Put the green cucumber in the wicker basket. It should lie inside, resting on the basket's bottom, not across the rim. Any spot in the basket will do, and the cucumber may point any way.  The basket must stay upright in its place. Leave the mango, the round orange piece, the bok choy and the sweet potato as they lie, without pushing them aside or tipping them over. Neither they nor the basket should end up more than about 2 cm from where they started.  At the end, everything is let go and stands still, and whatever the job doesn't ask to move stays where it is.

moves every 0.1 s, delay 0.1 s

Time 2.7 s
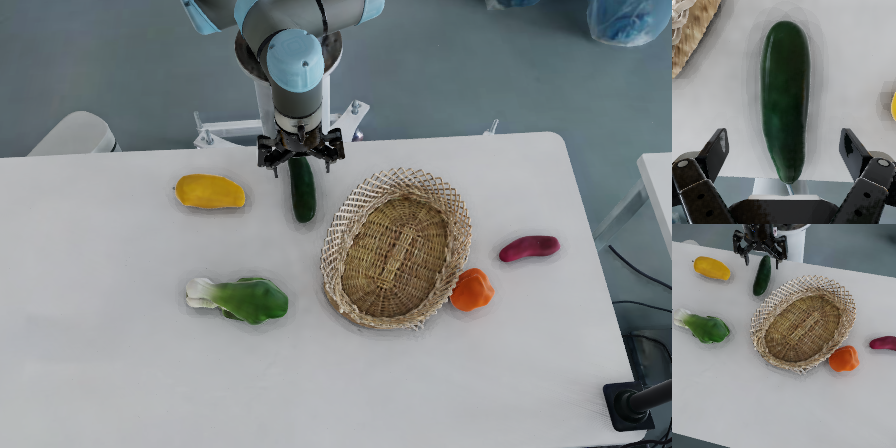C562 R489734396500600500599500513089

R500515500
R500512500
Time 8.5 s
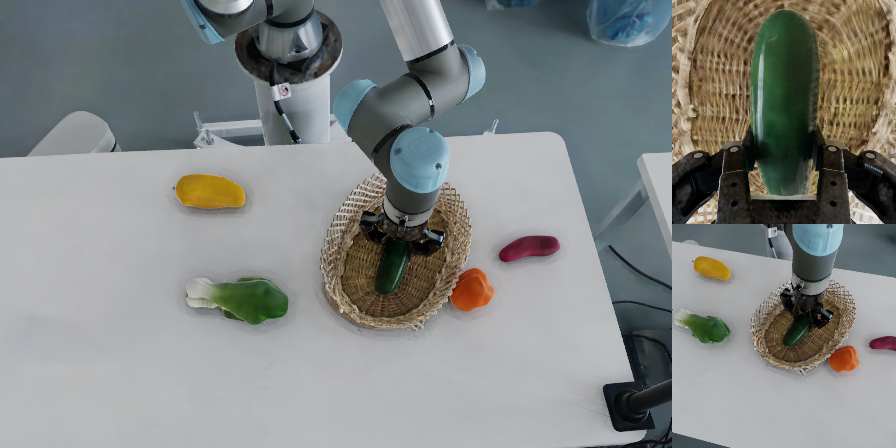C562 R531739359500600500596500470048

R500500500500500500519
R500495500500500500506
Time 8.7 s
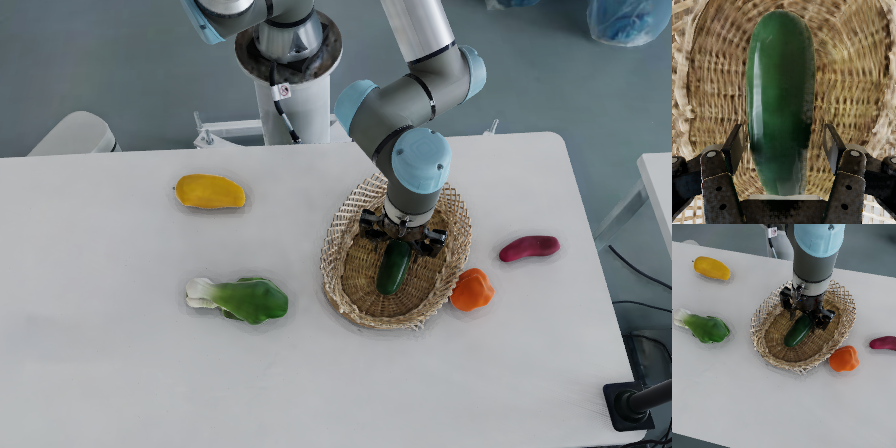C562 R531739359499600500596500470069

R500490500
R499474500
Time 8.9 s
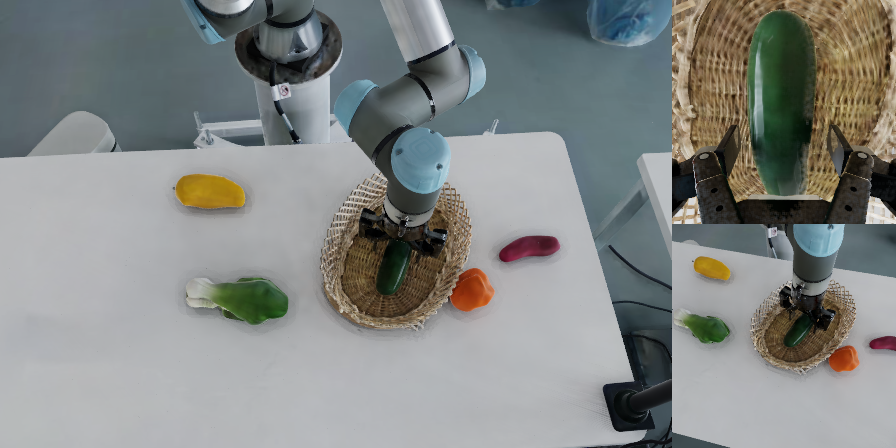C562 R531739359500600500596500470072

R500460499
R501447499
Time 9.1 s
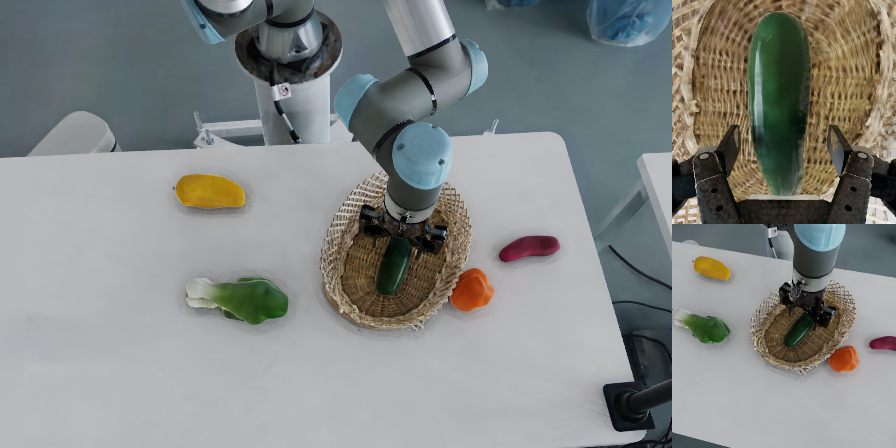C562 R530734359499600500596501470072

R500444499
R500463499
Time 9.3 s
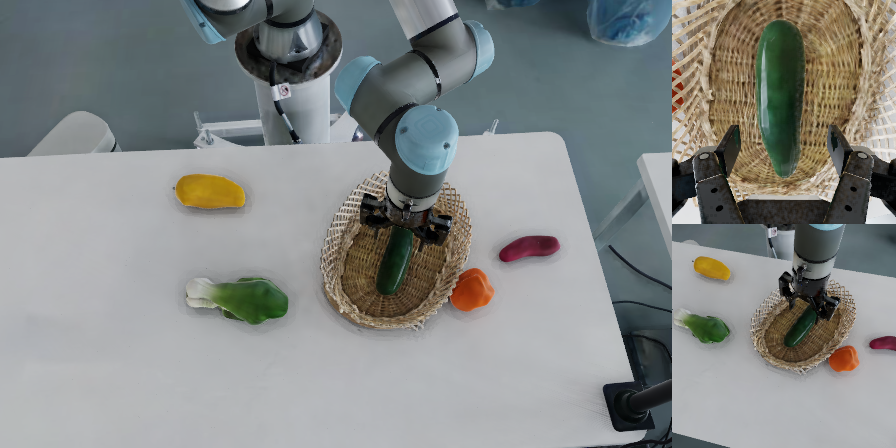C562 R531725359499600500596501470072

R500483499
hold
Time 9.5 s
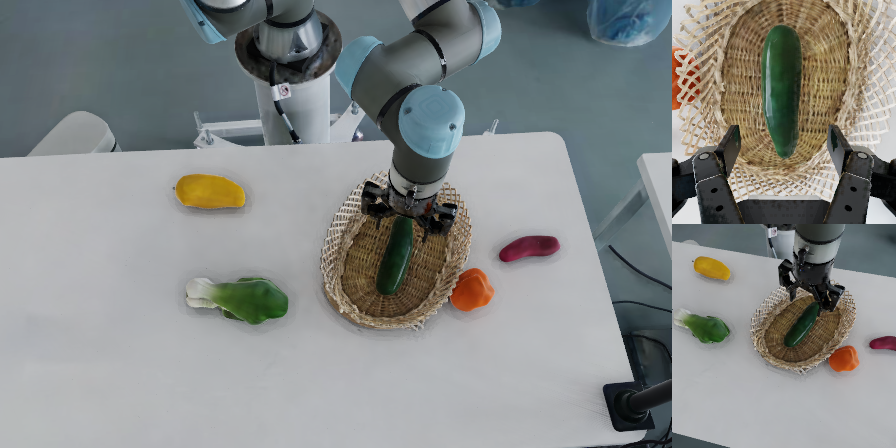C562 R531718359500600500596500470072

hold
hold
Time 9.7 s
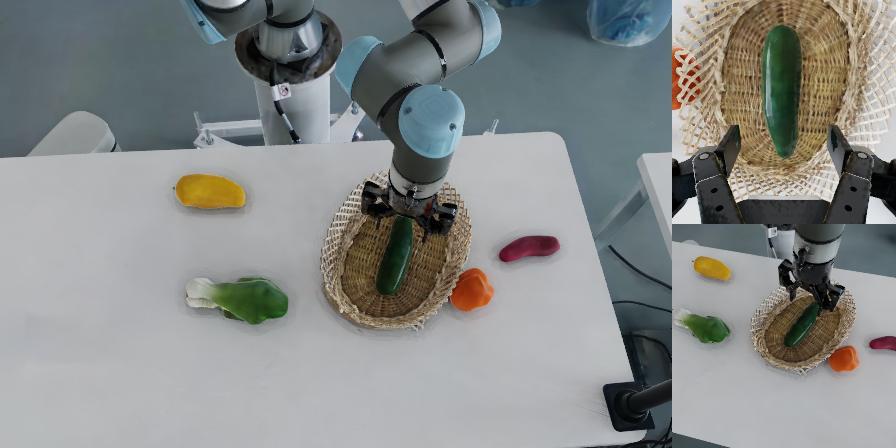C562 R531718359500600500596500470072

hold
hold
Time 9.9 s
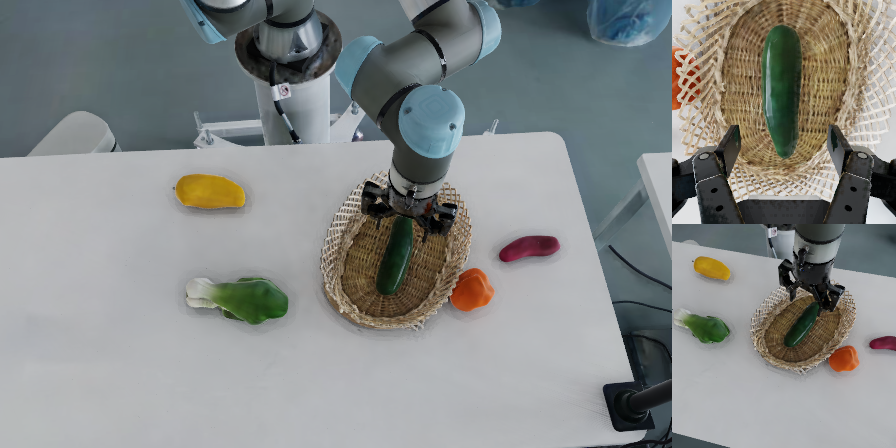C562 R531718359500600500596500470072

hold
hold
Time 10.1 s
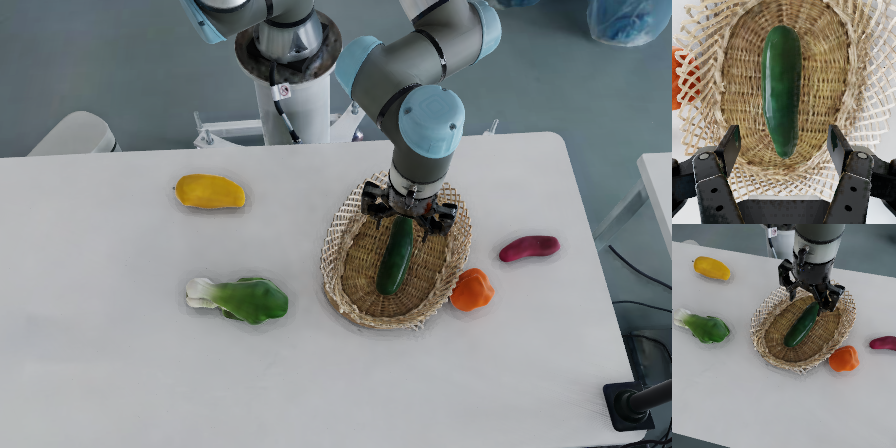C562 R531718359499600500596500470072

hold
hold
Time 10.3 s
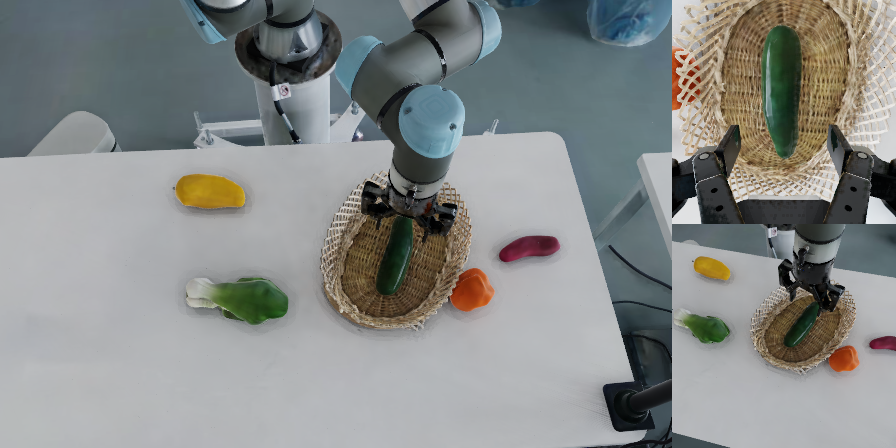C562 R531718359499600500596500470072

hold
hold
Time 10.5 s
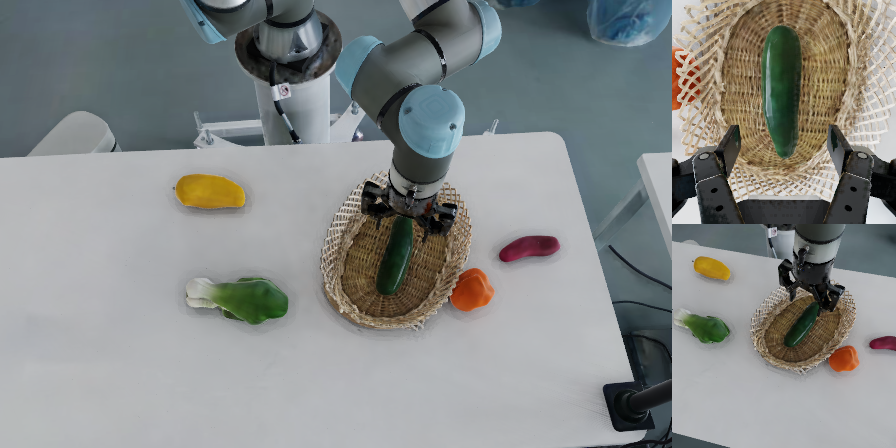C562 R531718359499600500596501470072

hold
hold
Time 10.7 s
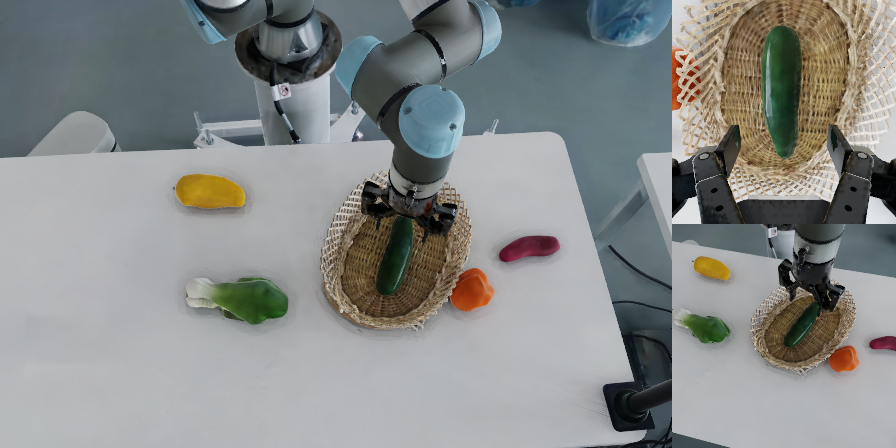C562 R531718359499600500596501470072

done
